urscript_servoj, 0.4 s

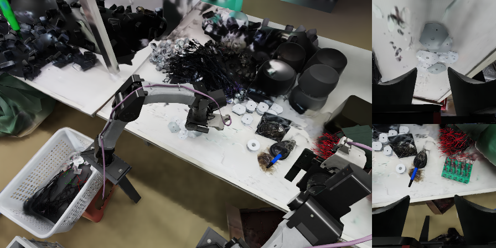R joints -17 58 75 -52 -14 -10, 273 -356 320, 84 0 -54, 1 -100 1, 87. L joints -36 123 101 -63 -6 33, 347 102 69, 12 4 -99, -93 -35 -12, 60. Camera -92 -187 908, 43 31 -85, 59 -81 0
servoj([-0.2918, 1.0068, 1.3175, -0.9033, -0.2414, -0.1766]) # right
rq_move(0) # right
servoj([-0.6309, 2.1529, 1.7632, -1.1068, -0.0984, 0.5824]) # left
rq_move(79) # left

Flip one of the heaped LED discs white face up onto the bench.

servoj([-0.6332, 2.3383, 2.0205, -1.2698, -0.0264, 0.9490]) # left
rq_move(82) # left
